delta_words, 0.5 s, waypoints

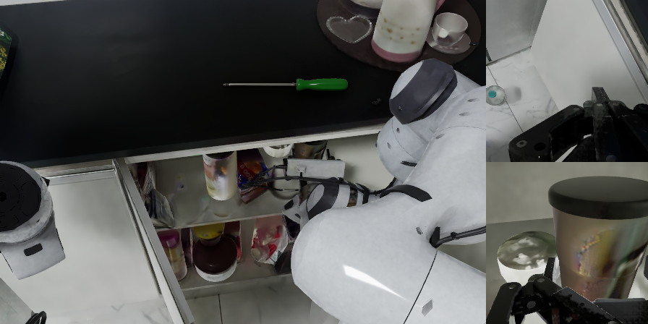R 172 1025 809, 3 21 98, 100 0 -3, 88. L -363 686 407, -35 83 43, 33 -32 89, 0. Camera 1096, -1 80 60, 100 1 0

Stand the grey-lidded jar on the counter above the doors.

R down 10 away 26 tipaway 0 close 1 L right 0 open 1
